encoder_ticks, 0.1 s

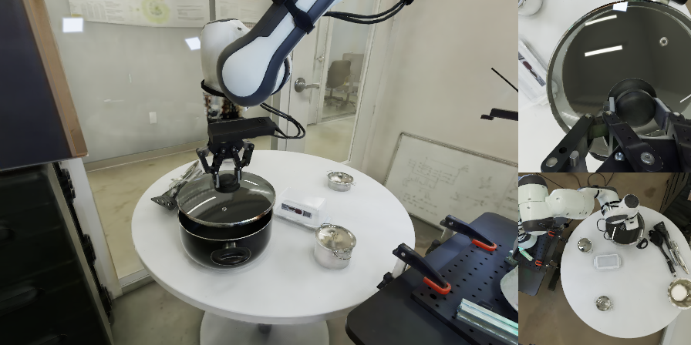R joints 15 31 13 -111 -14 141 46, 554 290 187, 2 -1 -100, 15 99 -1, 48. Camera 33 553 502, 74 -51 -45, -55 -83 3
2223,2397,2195,786,1886,3650,2575,48

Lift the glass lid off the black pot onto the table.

2210,2386,2210,787,1910,3630,2552,7
